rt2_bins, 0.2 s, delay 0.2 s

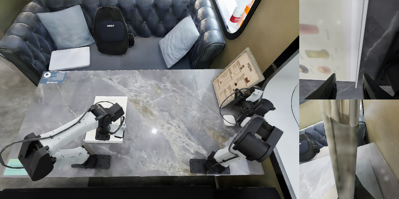R 380 -473 154, 98 11 -18, 5 -94 -34, 8. L 125 244 88, 0 23 -97, -100 -3 -1, 37. Camera -120 -12 900, 50 3 -87, 4 -100 -1

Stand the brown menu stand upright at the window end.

0 128 128 128 128 128 128 254 128 128 129 129 128 127 160
